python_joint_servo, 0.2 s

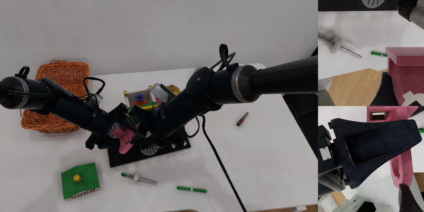R joints 35 109 -60 59 35 7, 274 13 208, 0 63 -78, -35 -73 -59, 20. L joints -17 121 -66 -61 49 7, 314 47 160, -13 -66 -74, 37 -72 59, 56. Camera 8 -5 695, 60 -7 -80, -11 -99 0
right.servo_j([0.603, 1.894, -1.052, 1.028, 0.606, 0.116])
right.gripper.move(0.020)
left.servo_j([-0.299, 2.105, -1.150, -1.058, 0.856, 0.117])
left.gripper.move(0.056)

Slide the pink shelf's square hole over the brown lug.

right.servo_j([0.668, 1.873, -0.970, 0.917, 0.394, 0.289])
right.gripper.move(0.018)
left.servo_j([-0.252, 2.057, -1.156, -0.888, 0.895, 0.355])
left.gripper.move(0.015)
